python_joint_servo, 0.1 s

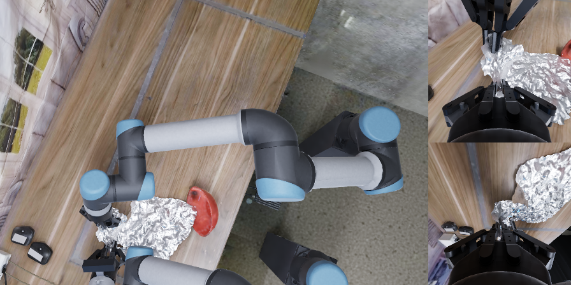R joints -154 -34 45 -113 -67 117, 693 339 126, -1 42 -91, -100 -2 0, 8. L joints -165 -52 96 -141 -130 79, 652 400 65, 26 -59 -76, -92 -40 -1, 12. Camera 383 168 1511, 5 -14 -99, -93 -36 0
right.servo_j([-2.689, -0.589, 0.788, -1.967, -1.177, 2.040])
right.gripper.move(0.008)
left.servo_j([-2.877, -0.909, 1.672, -2.468, -2.264, 1.380])
left.gripper.move(0.012)

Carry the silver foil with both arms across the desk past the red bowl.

right.servo_j([-2.688, -0.590, 0.787, -1.961, -1.175, 2.029])
right.gripper.move(0.043)
left.servo_j([-2.877, -0.910, 1.672, -2.467, -2.264, 1.381])
left.gripper.move(0.043)
